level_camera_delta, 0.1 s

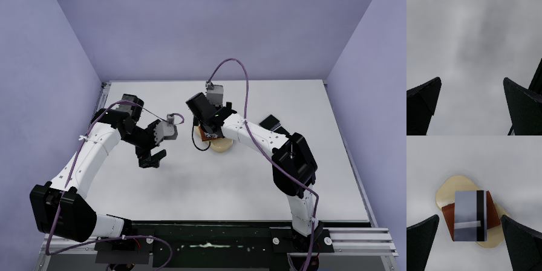R 18 748 552, 9 61 79, 99 1 -12, 86. L -182 717 382, 52 85 10, 21 -1 -98, 85. Camera 885, -2 84 53, 100 2 0

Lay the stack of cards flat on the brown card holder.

R539477471499500499501 L500500500500500500501
